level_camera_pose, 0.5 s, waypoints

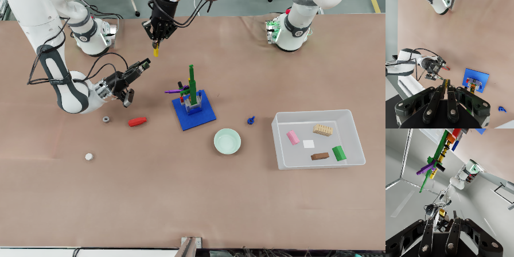R -209 744 552, 87 -34 37, -12 58 80, 40. L -157 675 580, -34 89 -30, 78 45 43, 3. Camera 1022, -3 94 35, 100 4 0
R448686388587466537488558580040 L461669395466589470578545543003

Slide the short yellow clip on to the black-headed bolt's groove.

R449687388587457525507560580040 L461669395457586474571550549000
